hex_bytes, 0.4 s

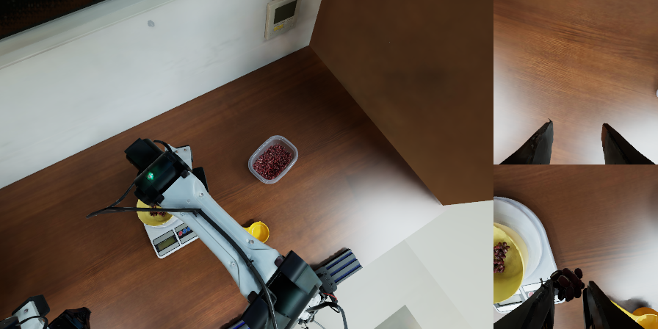R -154 573 117, -6 99 15, 97 2 25, 20. L -383 558 -185, -23 94 23, 71 0 70, 41. Camera 726, 0 95 30, 100 0 0

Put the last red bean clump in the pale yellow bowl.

7A95317F585D86C69CCE1800800800800800800932
